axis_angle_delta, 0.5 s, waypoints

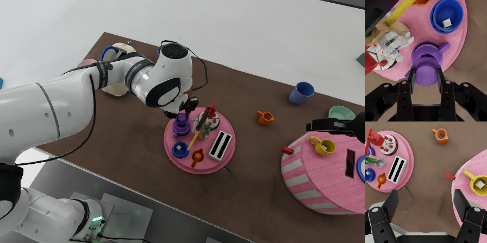R 491 -277 355, 26 31 -91, 31 -92 -23, 78. L 492 137 141, -3 -5 -100, -68 73 -2, 39. Camera 151 -4 859, 40 16 -90, 36 -93 -1

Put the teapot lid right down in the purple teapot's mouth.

right position: -2.2 15.0 1.2; rotation: 0.18 -0.45 0.88 36.2; gripper: 4.0
left position: -0.6 0.8 7.9; rotation: -0.86 0.39 0.32 35.2; gripper: 0.0
